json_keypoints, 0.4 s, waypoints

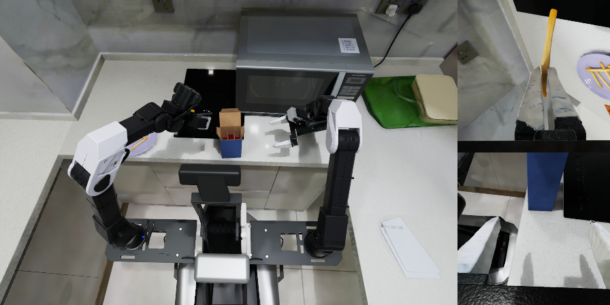R 369 -173 128, -6 94 -35, 100 6 0, 97. L 381 165 248, 76 14 -63, -64 30 -70, 8. Camera -147 -36 888, 49 3 -87, 4 -100 -2
{"right": {"points": [376.5, -285.5, 169.3, 311.2, -176.9, 127.4, 427.7, -169.5, 127.9]}, "left": {"points": [289.9, 147.6, 323.8, 372.2, 169.1, 238.0, 390.1, 160.8, 257.5]}}

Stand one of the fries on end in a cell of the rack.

{"right": {"points": [376.5, -285.5, 169.5, 310.7, -176.9, 127.7, 428.3, -169.4, 128.0]}, "left": {"points": [277.6, 103.7, 336.6, 364.9, 123.9, 256.2, 376.5, 112.0, 268.4]}}
